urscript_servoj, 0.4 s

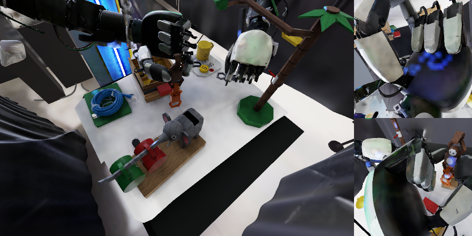R joints -33 -73 47 -146 -38 -24, 480 -40 182, 92 -32 -22, -32 -95 2, 19, tips 15 94 76, 16 48 80, 15 73 13, 34 72 4, 50 73 -9. L joints 36 -66 91 73 -38 -10, 463 181 40, -52 -41 -75, 67 -74 -5, 19, tips 36 -97 66, 34 -50 68, 19 -73 9, 32 -72 -5, 47 -70 -19. Camera 668 -182 402, -41 33 -85, 60 80 2
servoj([-0.5700, -1.2702, 0.8234, -2.5395, -0.6572, -0.4109]) # right
rq_move(206) # right
set_thumb([0.015, 0.094, 0.076]) # right
set_index([0.016, 0.048, 0.080]) # right
set_middle([0.015, 0.073, 0.013]) # right
set_ring([0.034, 0.072, 0.004]) # right
set_little([0.050, 0.073, -0.009]) # right
servoj([0.6328, -1.1492, 1.5839, 1.2732, -0.6679, -0.1687]) # left
rq_move(204) # left
set_thumb([0.036, -0.097, 0.066]) # left
set_index([0.034, -0.050, 0.068]) # left
set_middle([0.019, -0.073, 0.009]) # left
set_ring([0.032, -0.072, -0.005]) # left
set_little([0.047, -0.070, -0.019]) # left

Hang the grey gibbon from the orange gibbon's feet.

servoj([-0.5096, -1.4304, 0.9211, -2.5584, -0.5735, -0.4480]) # right
rq_move(255) # right
servoj([0.6328, -1.1489, 1.5839, 1.2732, -0.6687, -0.1691]) # left
rq_move(255) # left
set_thumb([0.036, -0.098, 0.066]) # left
